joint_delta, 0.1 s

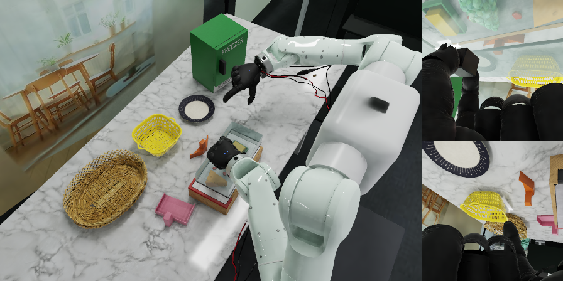R joints -85 -29 67 -98 -58 -40 -7, 411 -205 149, -10 42 -90, -72 -66 -22, 74, tips -26 -97 204, -16 -189 196, -10 -130 105, 7 -131 92, 23 -123 99. L joints 110 -55 -56 -136 69 26 -26, 299 17 170, 3 -61 -79, 100 5 -1, 19, tips -20 130 205, -28 162 189, -21 130 100, -12 126 86, 11 123 92. Camera 24 545 1079, 32 -48 -82, -83 -55 0

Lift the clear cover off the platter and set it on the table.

R497512501494487497489499 L494501498487503504488481t500500500
